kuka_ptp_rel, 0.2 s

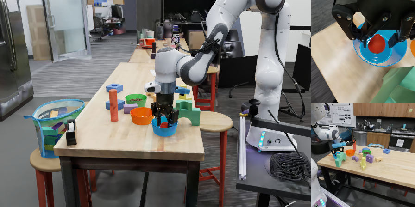R joints -11 0 35 -143 -2 145 -35, 429 187 27, 0 0 -100, 86 -51 0, 62. Camera 202 1276 569, 22 -91 -36, -97 -24 0

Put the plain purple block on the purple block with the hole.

PTP_REL {A1 0.03, A2 -4.88, A3 -0.40, A4 1.60, A5 3.96, A6 -5.90, A7 -3.64}
GRIP(63.9)
